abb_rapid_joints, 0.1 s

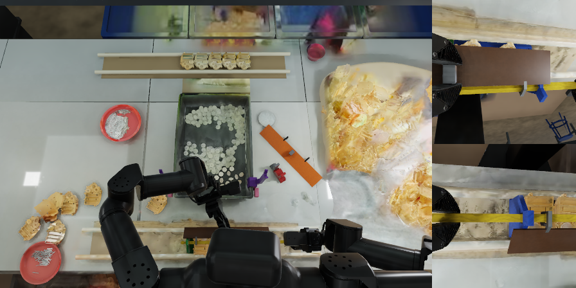R joints -40 -90 97 -145 -9 41 21, 131 -258 89, -1 26 -97, 100 1 0, 12. L joints -66 31 -102 -98 63 53 -43, 176 11 99, -64 -39 -66, -71 0 70, 26. Camera 74 59 1389, 35 0 -94, 0 -100 0
T_ROB_R: MoveAbsJ [-39.7,-90.2,97.0,-145.1,-9.1,40.7,21.2], vmax, fine, tool0;
T_ROB_R: g_MoveTo 12.2;
T_ROB_L: MoveAbsJ [-65.7,31.0,-101.7,-98.2,62.8,52.9,-43.3], vmax, fine, tool0;
T_ROB_L: g_MoveTo 25.9;

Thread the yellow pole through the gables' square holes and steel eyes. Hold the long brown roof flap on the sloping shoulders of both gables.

T_ROB_R: MoveAbsJ [-39.8,-89.8,96.9,-145.5,-9.3,41.3,21.1], vmax, fine, tool0;
T_ROB_R: g_MoveTo 0.0;
T_ROB_L: g_MoveTo 0.0;
